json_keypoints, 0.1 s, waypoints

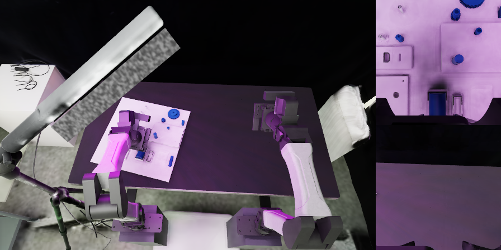R 343 -244 239, 75 2 -66, 2 -100 0, 73. L 298 268 78, 40 -9 -91, -24 -97 0, 47. Camera -105 27 998, 50 3 -87, 3 -100 -2
{"right": {"points": [253.0, -245.5, 317.7, 342.4, -196.8, 238.8, 344.4, -290.2, 238.7]}, "left": {"points": [250.4, 278.9, 187.8, 290.6, 235.1, 78.3, 306.4, 300.1, 78.6]}}

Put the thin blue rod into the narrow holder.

{"right": {"points": [253.0, -245.5, 317.5, 342.3, -196.9, 238.5, 344.3, -290.2, 238.4]}, "left": {"points": [242.6, 242.9, 192.0, 282.1, 198.9, 82.3, 297.4, 264.4, 82.2]}}
